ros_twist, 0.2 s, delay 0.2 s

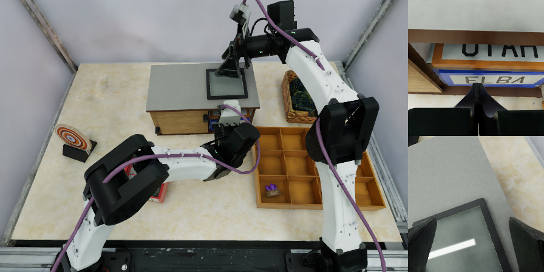R 544 -45 208, 21 93 -31, 95 -27 -16, 87. L 409 -55 56, 95 6 -31, 7 -100 1, 0. Camera -5 -5 709, 50 2 -87, 0 -100 -2

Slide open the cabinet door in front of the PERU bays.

right_twist: {linear: {x: 0.000, y: 0.000, z: 0.002}, angular: {x: 0.00, y: 0.00, z: 0.00}}
right_gripper: {position: 0.087}
left_twist: {linear: {x: 0.032, y: 0.010, z: 0.013}, angular: {x: -0.04, y: -0.04, z: 0.05}}
left_gripper: {position: 0.000}
